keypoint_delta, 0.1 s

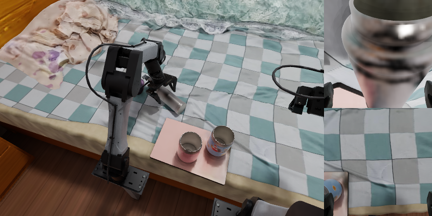R 398 394 265, 16 88 44, 94 0 -35, 98. L 11 644 525, 34 91 -25, 73 -9 68, 93. Camera 699, -1 82 58, 100 1 0

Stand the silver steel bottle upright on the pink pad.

R500500500496500502504500499 L506525502495502493501498499
